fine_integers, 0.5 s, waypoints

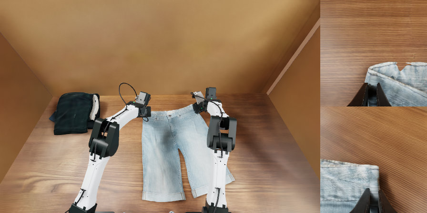R 623 -276 28, 58 30 -76, 46 -89 0, 9. L 579 64 23, 53 1 -85, 1 -100 0, 9. Camera -41 -67 838, 64 2 -77, 1 -100 -3
62304,-27575,2799,-27228,-6582,-10065,898,57882,6374,2327,-30131,-195,-8680,909

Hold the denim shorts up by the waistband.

61228,-27384,5683,-26958,-6365,-11247,0,57127,6868,5110,-29649,108,-9799,0
